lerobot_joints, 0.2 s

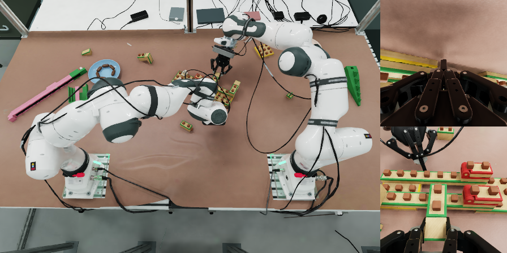R joints 6 62 24 -64 10 96 -133, 542 -162 49, -60 32 -73, 46 89 1, 32. L joints -79 52 15 -87 49 142 69, 380 -128 22, 66 1 -75, 1 100 2, 0. Camera -268 -27 1087, 42 2 -91, 0 -100 -2
{"right_j1.pos": 6.1, "right_j2.pos": 61.7, "right_j3.pos": 24.5, "right_j4.pos": -64.3, "right_j5.pos": 9.9, "right_j6.pos": 96.5, "right_j7.pos": -133.0, "right_grip.pos": 36, "left_j1.pos": -79.2, "left_j2.pos": 51.9, "left_j3.pos": 14.7, "left_j4.pos": -87.2, "left_j5.pos": 49.3, "left_j6.pos": 141.6, "left_j7.pos": 69.4, "left_grip.pos": 0}

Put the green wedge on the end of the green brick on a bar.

{"right_j1.pos": 4.3, "right_j2.pos": 56.9, "right_j3.pos": 25.3, "right_j4.pos": -73.6, "right_j5.pos": 11.7, "right_j6.pos": 102.8, "right_j7.pos": -131.4, "right_grip.pos": 0, "left_j1.pos": -79.2, "left_j2.pos": 51.9, "left_j3.pos": 14.7, "left_j4.pos": -87.2, "left_j5.pos": 49.3, "left_j6.pos": 141.6, "left_j7.pos": 69.4, "left_grip.pos": 0}
